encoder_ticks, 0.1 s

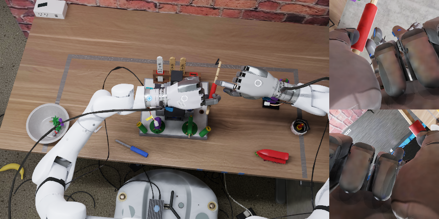R joints -17 -64 -26 -84 -66 68 -43, 507 -150 351, 30 67 -68, -18 -66 -73, 28, tips -25 -145 239, -21 -179 239, -2 -142 143, 18 -144 136, 36 -150 126. L joints 28 32 28 -112 87 -45 16, 478 -115 325, 58 -60 -55, -7 -71 70, 13, tips -42 152 228, -42 172 229, -14 143 136, 7 145 130, 26 151 122. Camera -9 -10 1352, 38 4 -92, 10 -100 0
1854,1319,1748,1095,1299,2817,1558,28,-25,-145,239,-21,-179,239,-2,-142,143,18,-144,136,36,-150,126,2364,2410,2362,770,3035,1536,2226,13,-42,152,228,-42,172,229,-14,143,136,7,145,130,26,151,122

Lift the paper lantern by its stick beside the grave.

1896,1343,1723,1131,1238,2853,1513,31,-25,-145,239,-21,-179,239,-2,-142,143,18,-144,136,36,-150,126,2364,2410,2362,770,3035,1536,2226,0,-42,152,228,-42,172,229,-14,143,136,7,145,130,26,152,122
